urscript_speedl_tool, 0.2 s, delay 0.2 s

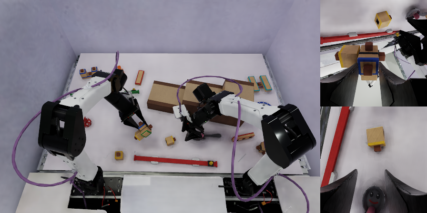R 91 774 314, -72 64 -28, -21 20 96, 45. L -92 711 335, 56 80 -22, 78 -42 45, 31. Camera 836, -2 86 51, 100 2 0

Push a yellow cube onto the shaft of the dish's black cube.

speedl(in_tool([-0.007, 0.006, 0.022, -0.05, 0.03, -0.11]), a=5) # right
rq_move(113) # right
speedl(in_tool([0.000, 0.000, 0.000, 0.00, 0.00, 0.00]), a=5) # left
rq_move(255) # left
